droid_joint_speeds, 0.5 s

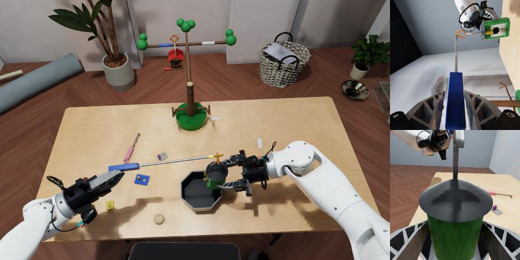R joints -50 -41 33 -79 42 -8 66, 402 -76 148, -5 94 -35, 100 5 0, 56. L joints 110 -28 -82 -94 66 -39 53, 374 207 243, 47 -86 21, 20 -13 -97, 22. Camera 5 -15 974, 57 1 -82, 1 -100 -1

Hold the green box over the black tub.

[0.01, 0.00, 0.00, 0.00, -0.01, 0.01, 0.00, 0.81, -0.04, -0.02, 0.04, 0.04, 0.04, 0.00, 0.03, 1.00]
